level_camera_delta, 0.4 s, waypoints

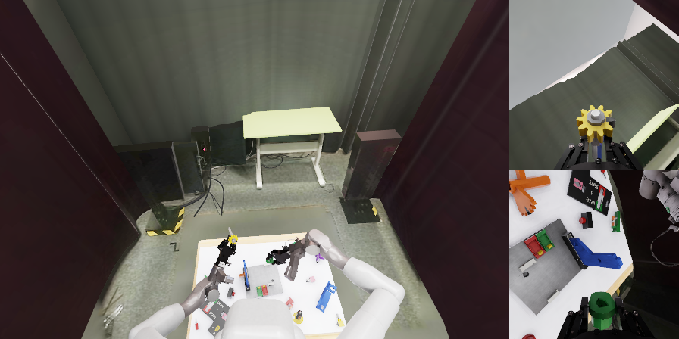R 45 1139 485, -70 71 1, -67 -67 32, 33. L -147 1015 542, 41 -54 73, 80 60 -1, 20. Camera 1386, -2 71 71, 100 3 0

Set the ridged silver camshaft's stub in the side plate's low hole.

R436456557516489509467 L534518456523523545480
